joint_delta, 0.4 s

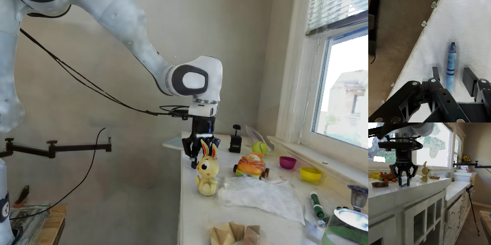R joints -9 9 15 -119 -3 128 87, 574 58 12, 0 1 -100, 98 20 0, 38. Camera 308 -579 248, 30 94 -14, 95 -29 8

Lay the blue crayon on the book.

R501496499497501500499499
